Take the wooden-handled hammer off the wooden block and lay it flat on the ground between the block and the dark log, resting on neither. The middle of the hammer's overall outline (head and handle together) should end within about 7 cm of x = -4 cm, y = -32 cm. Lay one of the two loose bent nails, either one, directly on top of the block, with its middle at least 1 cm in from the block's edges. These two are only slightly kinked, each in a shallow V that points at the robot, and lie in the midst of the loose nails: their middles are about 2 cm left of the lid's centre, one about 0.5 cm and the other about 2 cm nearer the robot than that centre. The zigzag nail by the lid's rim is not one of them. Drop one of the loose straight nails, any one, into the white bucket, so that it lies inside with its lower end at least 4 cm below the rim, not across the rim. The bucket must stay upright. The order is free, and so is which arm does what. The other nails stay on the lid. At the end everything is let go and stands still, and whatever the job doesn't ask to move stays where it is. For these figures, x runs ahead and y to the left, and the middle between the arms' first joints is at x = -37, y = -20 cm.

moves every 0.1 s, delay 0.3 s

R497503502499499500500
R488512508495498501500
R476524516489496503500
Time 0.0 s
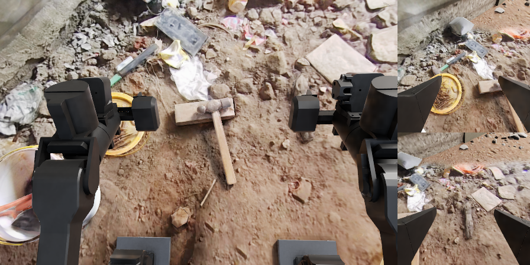C573 R555636309500564577600501499086 L451637311501564577600498499087

R464536521484494503500
R453546522481493502500
R444556519478493500500
R439562514477493499500
R438565506477493497500
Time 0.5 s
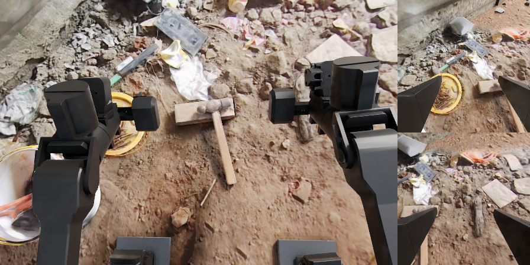C573 R541650316491578562600505508086 L451637311501564577600498499087

R440565497478493495500
R446561491481494494500
R455553487484495493500
R468541488489496494500
R481523492494498496500
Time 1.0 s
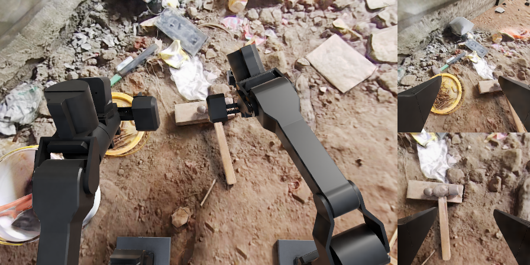C573 R511683317491596526598504519086 L451637311501564577600499499087

R493508498
hold
hold
hold
hold
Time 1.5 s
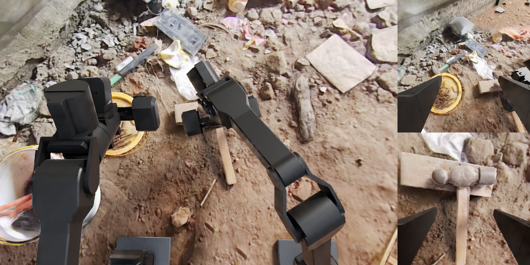C573 R502694313497599515598500522086 L451637311501564577600499499087

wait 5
R497503497500500500460
R496507496500501500460
R497511497500501500466
R497511498500500500487
R499511500500500500508
R500511501
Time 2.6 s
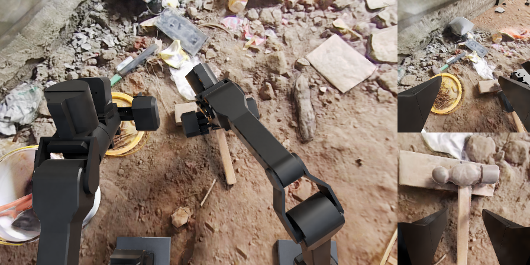C573 R501696312497599515598500521030 L451637311501564577600499499087

R500510502
R500511501
R500507501
R501503501500500500462
R500501499500500500462
